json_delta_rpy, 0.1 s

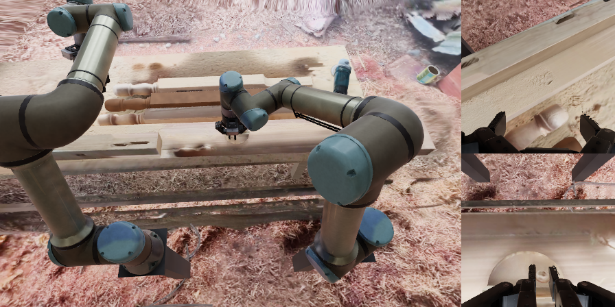R 422 22 103, 0 1 -100, 2 100 1, 18. L 578 547 255, -36 22 -91, 52 85 0, 88. Camera -162 43 1017, 48 -1 -88, -5 -100 -2

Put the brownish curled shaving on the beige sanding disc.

{"right": {"rotation": {"roll": 0.2, "pitch": 0.2, "yaw": 0.0}, "grip": 0.35}}
